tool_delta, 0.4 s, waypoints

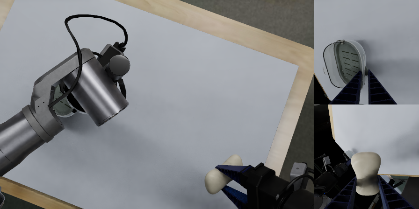R 128 956 40, -61 65 45, 15 66 -74, 44. L -160 1047 217, -16 97 16, 82 22 -53, 16. Camera 1125, 0 98 19, 100 0 0

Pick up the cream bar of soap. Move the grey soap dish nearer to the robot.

R488467477537469483486 L450580478501492464484
